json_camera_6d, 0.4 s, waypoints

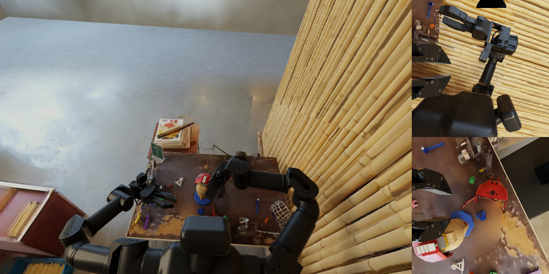R 54 315 1115, -6 62 78, -85 -44 28, 49. L -164 325 971, 92 19 -35, -40 47 -79, 25. Camera 1261, 2 -66 -75
{"right": {"position": [0.054, 0.315, 1.115], "rotation": [-0.516, 0.647, -0.561, -0.854, -0.437, 0.282], "gripper": 0.049}, "left": {"position": [-0.164, 0.325, 0.971], "rotation": [-0.015, -0.864, -0.503, -0.395, 0.467, -0.791], "gripper": 0.025}}

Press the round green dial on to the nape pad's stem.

{"right": {"position": [0.122, 0.456, 1.175], "rotation": [-0.726, 0.309, -0.614, -0.654, -0.585, 0.479], "gripper": 0.049}, "left": {"position": [-0.164, 0.325, 0.971], "rotation": [-0.015, -0.864, -0.503, -0.395, 0.467, -0.791], "gripper": 0.026}}
